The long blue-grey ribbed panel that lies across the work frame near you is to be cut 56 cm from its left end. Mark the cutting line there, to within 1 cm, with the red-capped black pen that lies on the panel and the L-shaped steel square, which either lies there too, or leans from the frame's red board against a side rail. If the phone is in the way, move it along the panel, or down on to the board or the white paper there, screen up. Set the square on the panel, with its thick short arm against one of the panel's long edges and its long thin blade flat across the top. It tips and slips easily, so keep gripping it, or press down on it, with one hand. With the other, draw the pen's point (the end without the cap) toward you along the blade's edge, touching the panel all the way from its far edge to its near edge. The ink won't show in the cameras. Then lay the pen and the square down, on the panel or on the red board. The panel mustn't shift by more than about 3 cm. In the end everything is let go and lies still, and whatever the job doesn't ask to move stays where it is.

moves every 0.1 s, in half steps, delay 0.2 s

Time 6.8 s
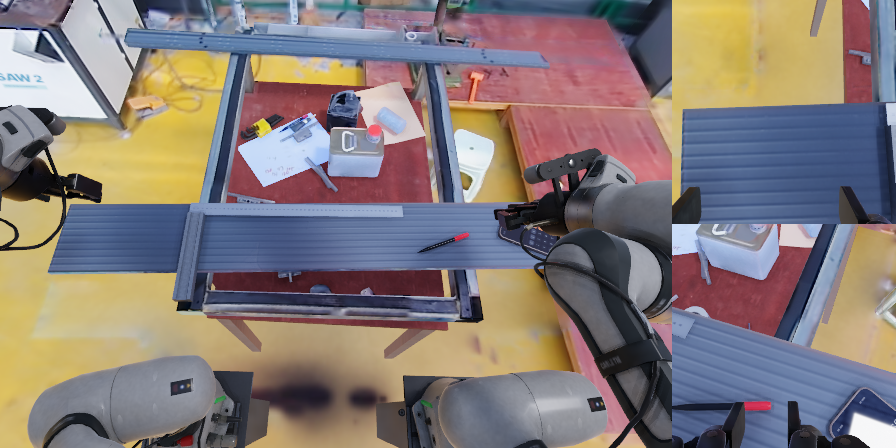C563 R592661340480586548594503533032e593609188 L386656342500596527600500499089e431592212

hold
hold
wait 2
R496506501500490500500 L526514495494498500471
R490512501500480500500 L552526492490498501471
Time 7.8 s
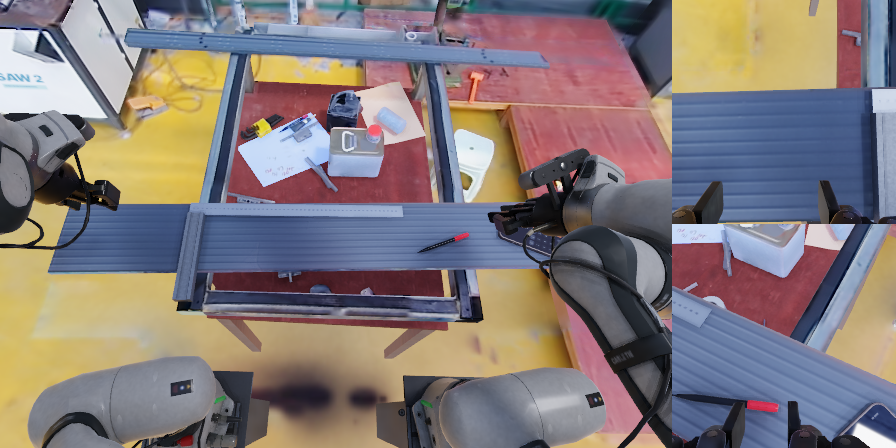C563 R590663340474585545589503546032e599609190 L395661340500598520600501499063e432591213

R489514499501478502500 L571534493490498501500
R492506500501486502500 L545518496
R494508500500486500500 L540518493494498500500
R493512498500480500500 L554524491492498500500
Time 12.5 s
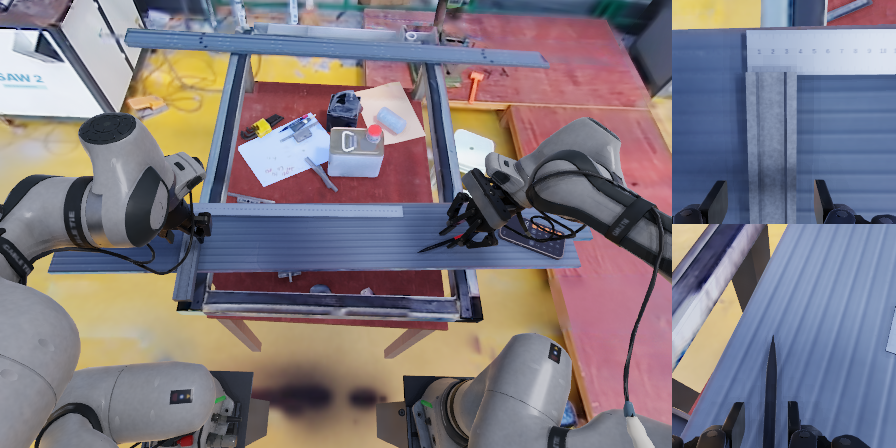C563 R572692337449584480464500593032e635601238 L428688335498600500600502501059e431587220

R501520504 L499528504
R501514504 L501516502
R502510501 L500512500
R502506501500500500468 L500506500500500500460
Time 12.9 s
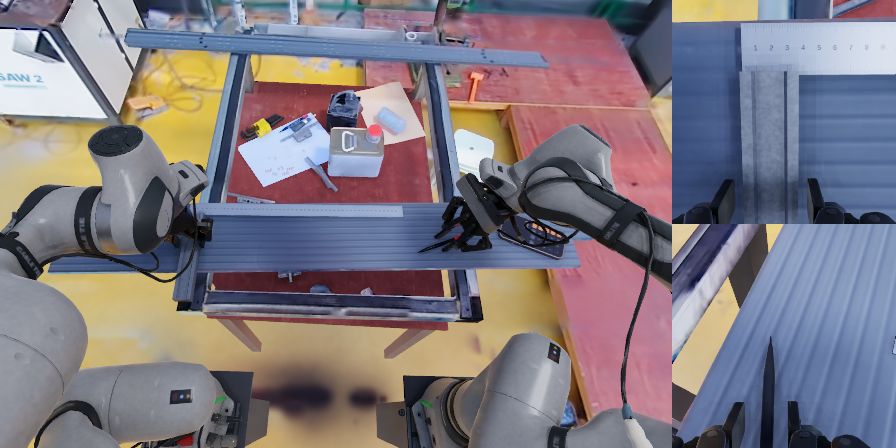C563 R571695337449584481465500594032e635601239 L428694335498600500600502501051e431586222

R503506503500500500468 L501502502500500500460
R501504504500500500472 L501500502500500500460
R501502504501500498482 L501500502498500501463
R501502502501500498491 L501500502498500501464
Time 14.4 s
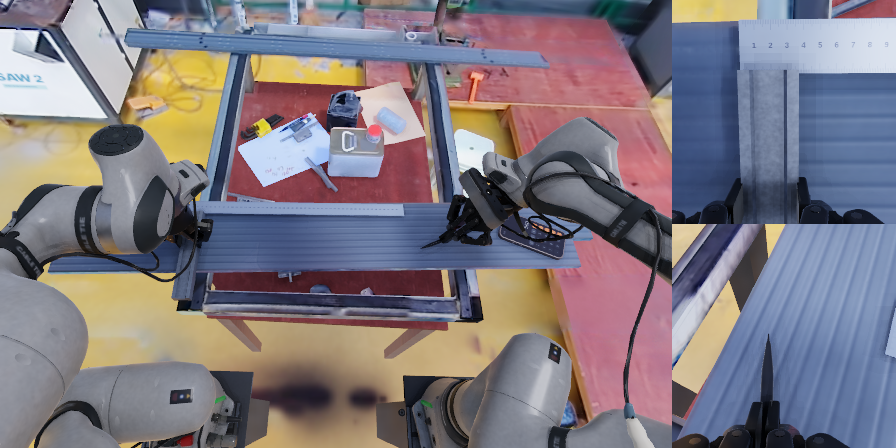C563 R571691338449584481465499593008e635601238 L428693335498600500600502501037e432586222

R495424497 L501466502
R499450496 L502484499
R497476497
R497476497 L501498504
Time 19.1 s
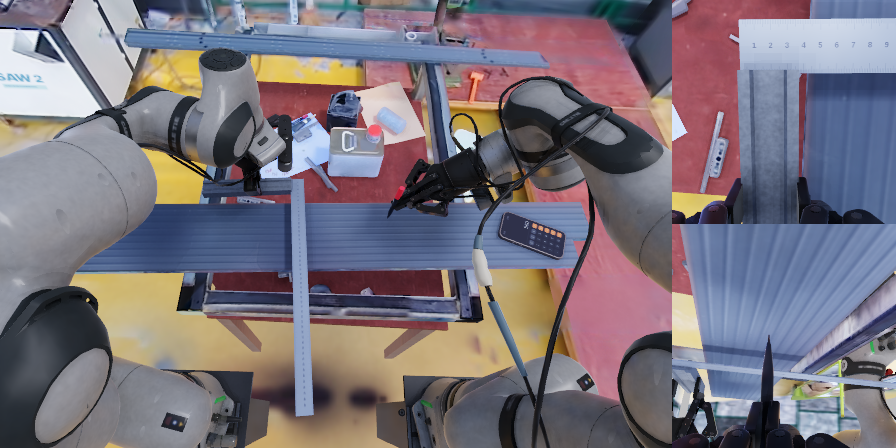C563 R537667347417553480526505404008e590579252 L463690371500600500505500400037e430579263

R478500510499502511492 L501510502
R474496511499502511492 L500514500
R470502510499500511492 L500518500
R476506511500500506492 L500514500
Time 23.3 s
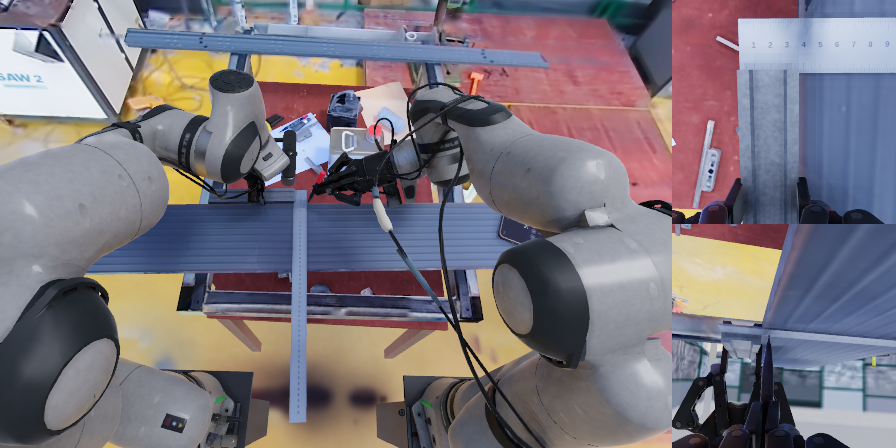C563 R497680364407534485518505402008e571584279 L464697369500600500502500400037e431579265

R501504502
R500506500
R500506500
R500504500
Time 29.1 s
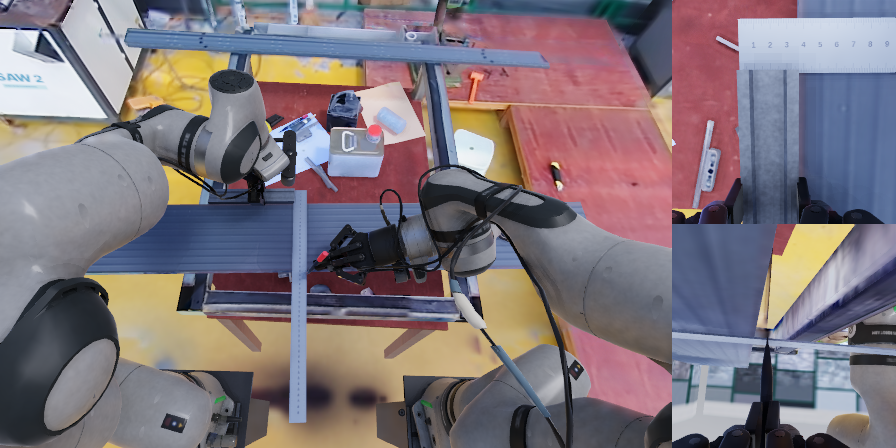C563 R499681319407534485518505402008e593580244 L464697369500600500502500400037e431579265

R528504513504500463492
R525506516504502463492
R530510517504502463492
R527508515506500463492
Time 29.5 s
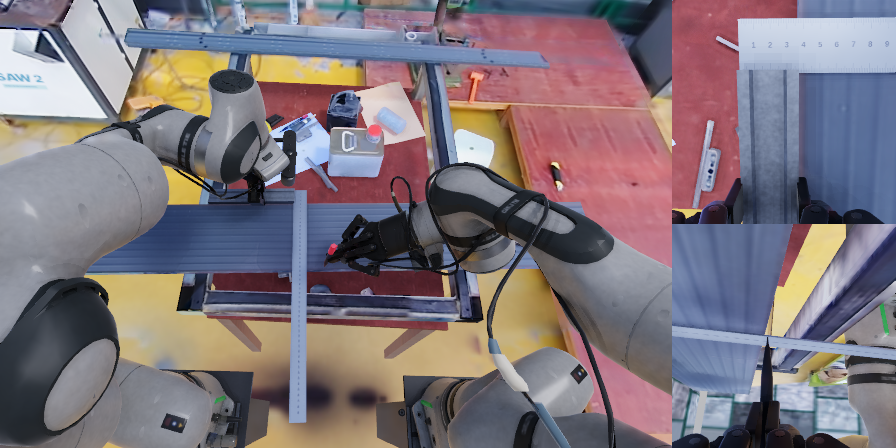C563 R506678322416552487519505402008e596582233 L464697369500600500502500400037e431579265

R527508515504500463492
R528510517504502463492
R530510517506502463492
R530508517506502461492
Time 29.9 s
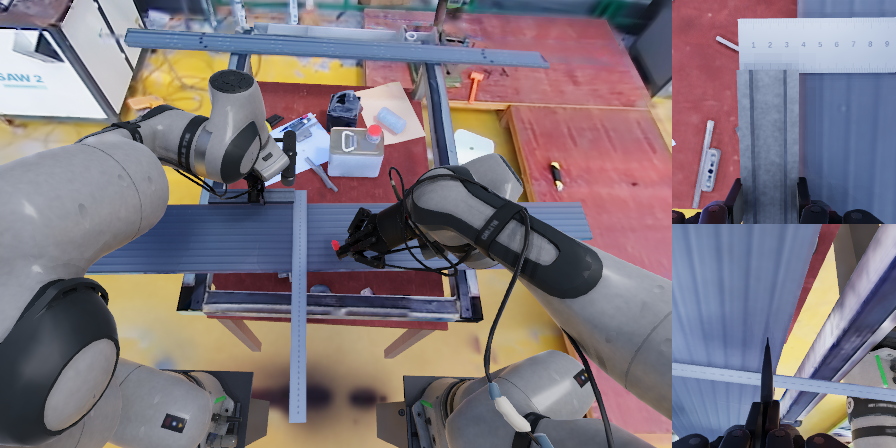C563 R510680325430571490519504402008e594583229 L464697369500600500502500400037e431579265

R530508517504502462492
R528508519504500463492
R528510519504500463492
R530510519504502463492
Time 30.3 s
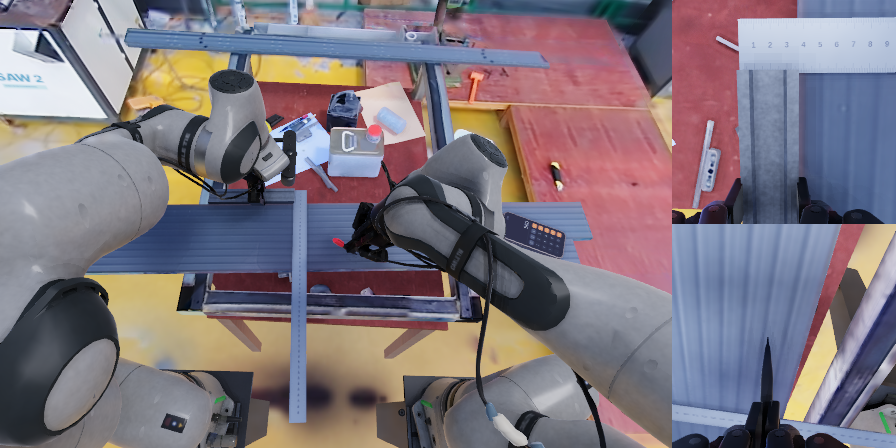C563 R516682328452587494519504402008e589583227 L464697369500600500502500400037e431579265

R530508517504502462492
R530508519504502462492
R528506519506502463492
R528506519506502463492
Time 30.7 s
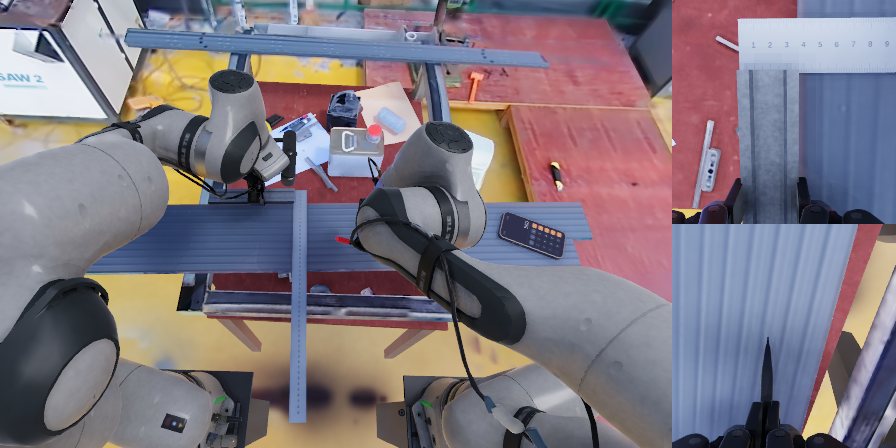C563 R522684332480598498520502402008e583582229 L464697369500600500502500400037e431579265

R530508519504502463492
R529508521504502462492
R531506523504502462492 L500484500
R528504519506502463492 L499466502
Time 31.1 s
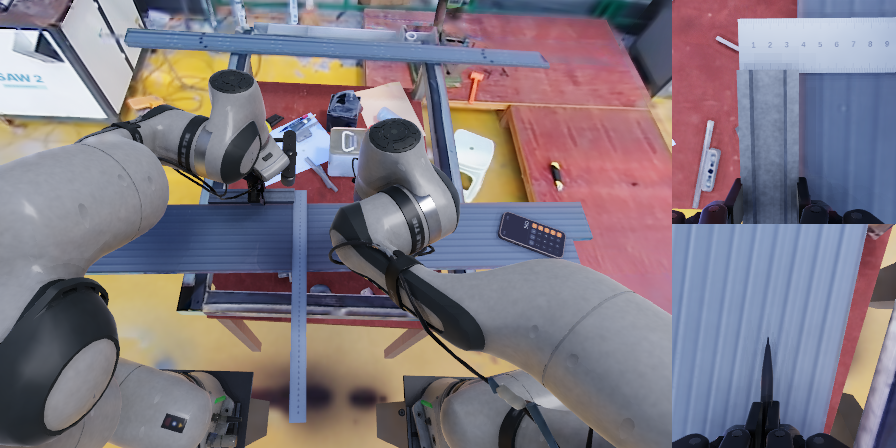C563 R528686336507600503519501402008e577581232 L464697369500600500502500400037e431579265

R531506521506502463492 L500462492502500501490
R531508523506502463492 L503470481506500500490
R524512520504502468492 L504490468508500500490
R516510514504502476492 L502496470510500497490
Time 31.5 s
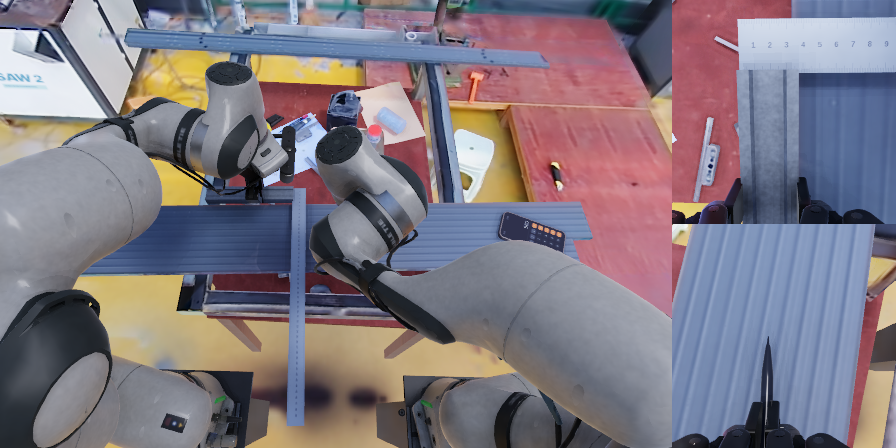C563 R534687339533594507519500402008e572580240 L464693367499600500501500400037e430579262

R513510511503502482492e484500525 L502494477510498497490
R510504506503500489492 L502494491506498498490
R505508505 L504496499
R505514503 L504498501504500499490
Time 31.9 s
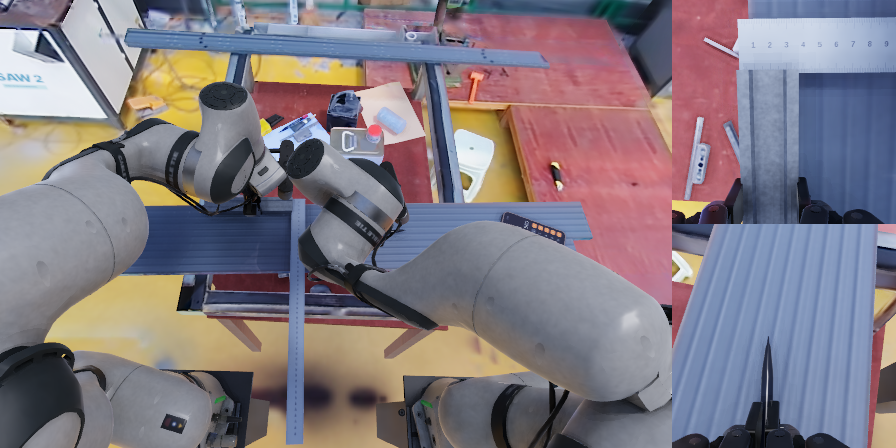C563 R536690342547588509518500402008e568580247 L463693360500600504501504400037e427579253

R505518503 L506498498
R505516503 L505496496
R505508503 L504492501
R503508503 L504498505
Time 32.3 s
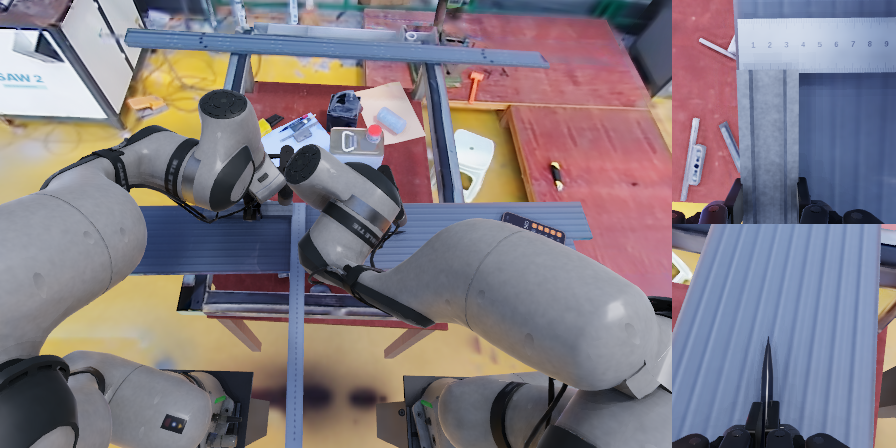C563 R536692342548587509518500402008e568580248 L463694358500600505501505400037e427579251

R503510503 L504504507
R503510503 L505506509
R505506503 L505500511
R505502503 L505500509
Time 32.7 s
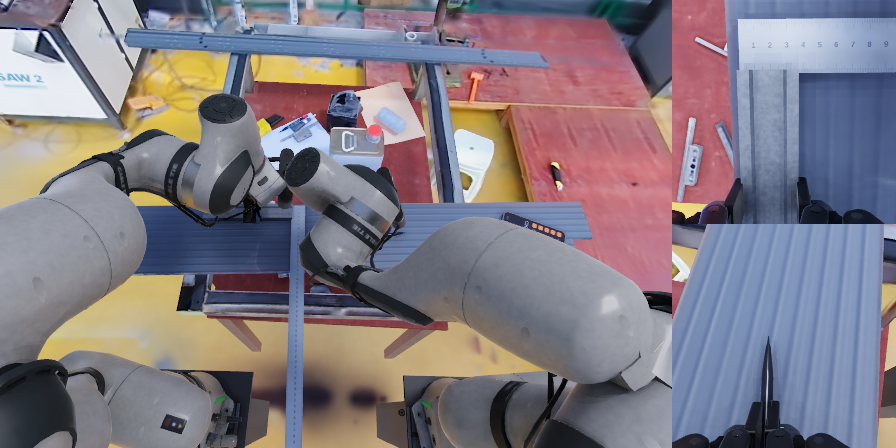C563 R536694342548587509518500402008e567580249 L463695357500600505501505400037e427579250

R505500503 L505500509
R505500503 L505500509
R505500503 L505500509
L505500509
L504500507
L501500504
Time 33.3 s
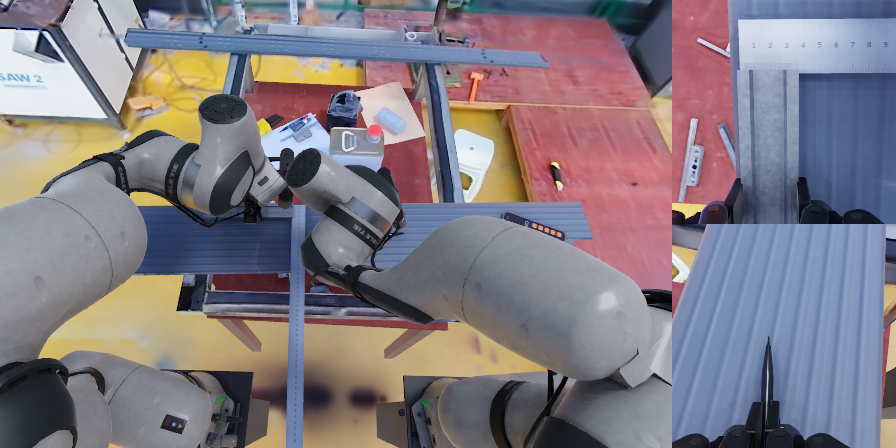C563 R537695342549587509518500402008e567580250 L464695357500600506501506400037e427579250

L501500504
R500500500500500500522 L501498504502498501519
R500498500500500500522 L501498504502498501519
R500496500500500500521 L501496502502500499519
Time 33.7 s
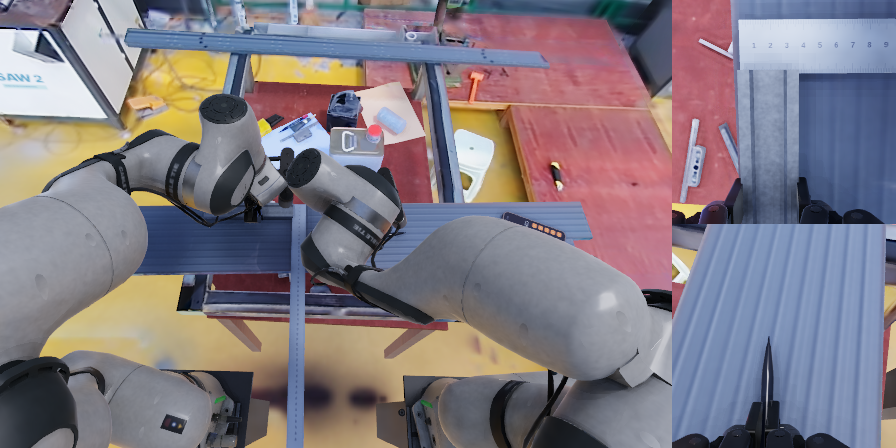C563 R537695342549587509518500402008e567580250 L464695358500600506502506400037e427579251

R500494500500500500511 L499494498500500500512
R500470500 L498470499
R501448498 L498446499
R513428496 L484426496
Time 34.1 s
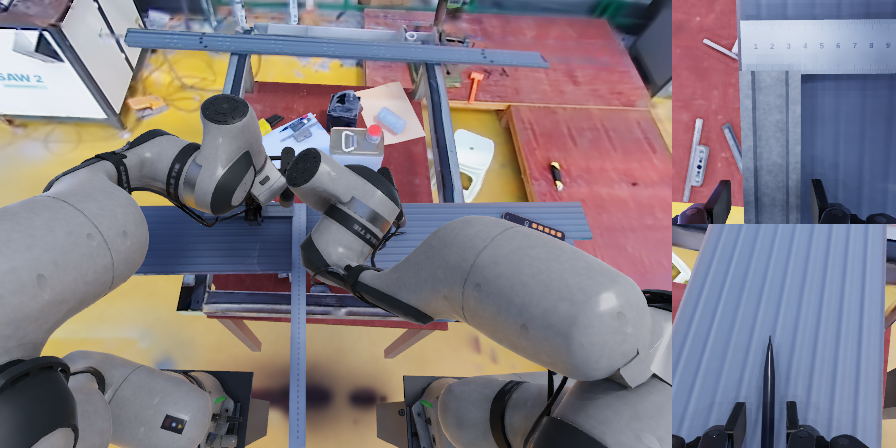C563 R537694343549587509518500402030e568580249 L464694358500600507502507400056e427579250

R526428495 L472426495
R536428496 L462424496
R536424496 L460420497
R521454494 L476452494
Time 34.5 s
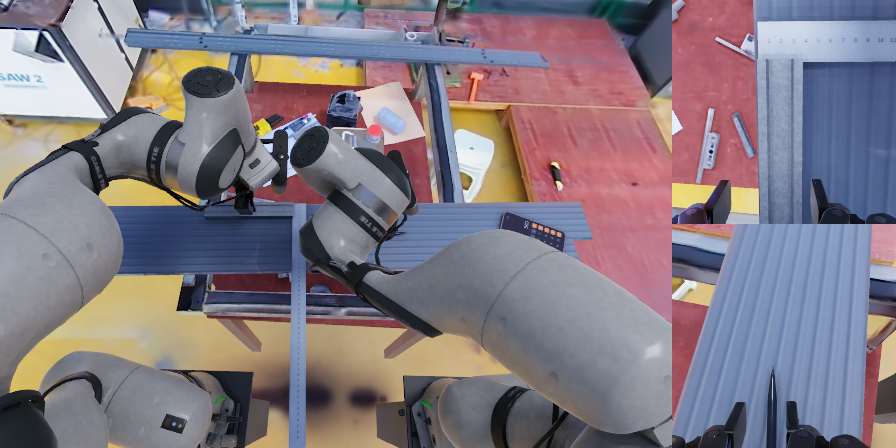C563 R541680343549587510518501402030e569580241 L460680358500600507502507400056e424580244

R503488495 L491486496
R495510497 L502508499
hold
L499496498
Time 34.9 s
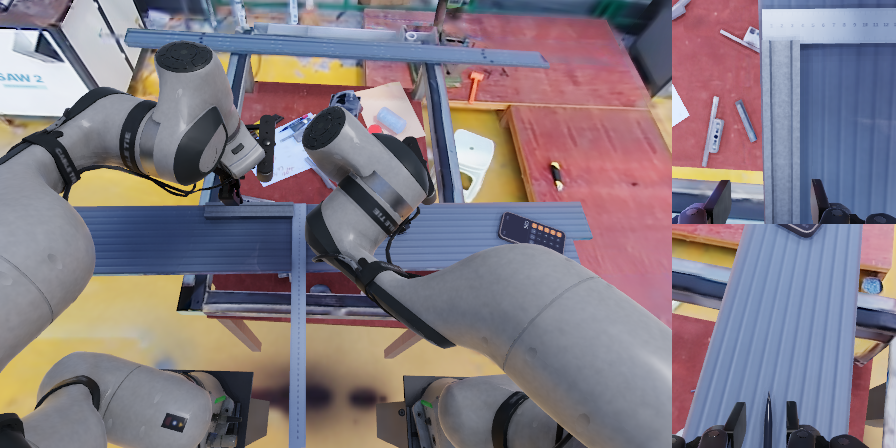C563 R545672342549587509518500402030e570581236 L456673358500600507502507400056e423580240

L499496496
L499498496
hold
hold
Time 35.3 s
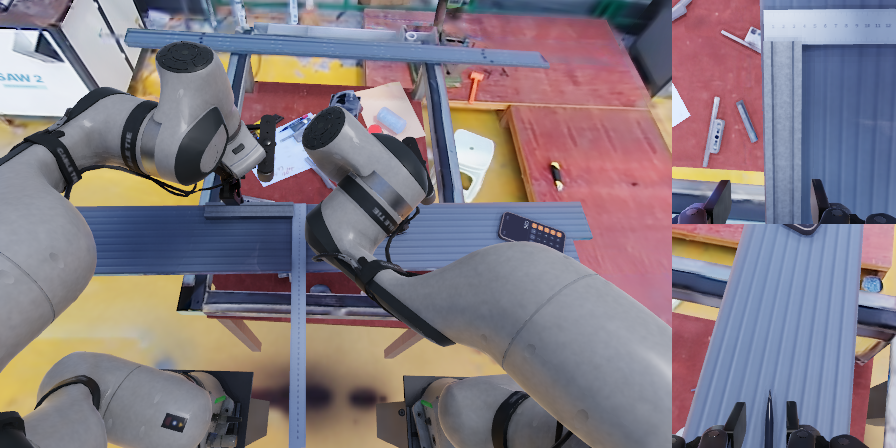C563 R544672343549587509518500402030e570581236 L457672358500600507502507400056e423580240

hold
hold
hold
hold
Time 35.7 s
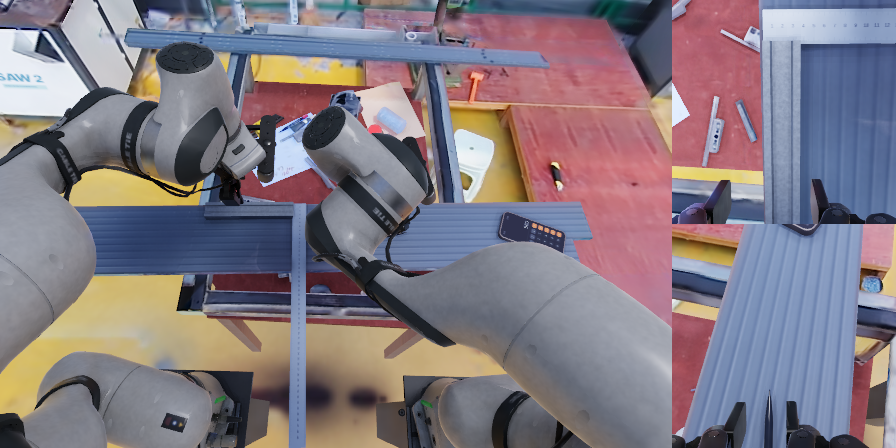C563 R544672342549587509518500402030e570581236 L457672358500600507502507400056e423580240

hold
hold
hold
hold
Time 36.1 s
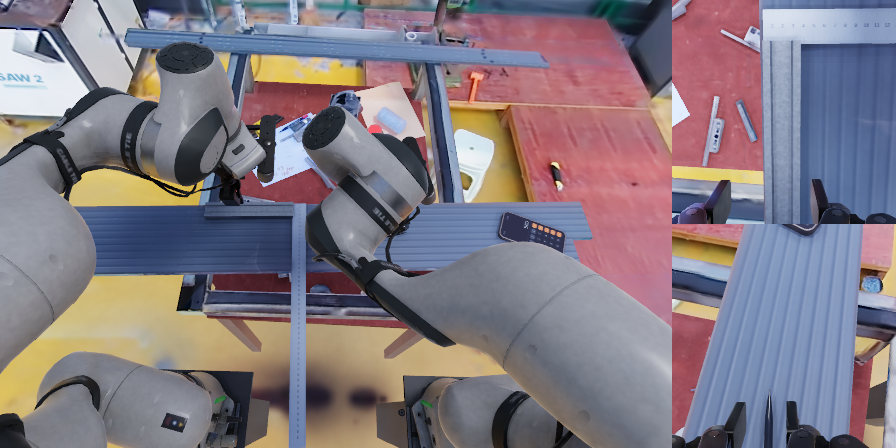C563 R544672342549587509518500402030e570581236 L456672358500600507502507400056e423580240

hold
hold
hold
hold
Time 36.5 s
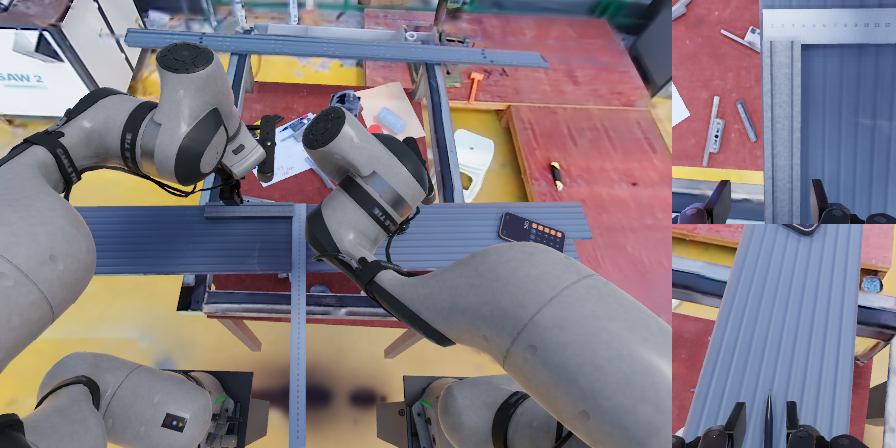C563 R544672342549587509518500402030e570581236 L456672358500600507502507400056e423580240

done
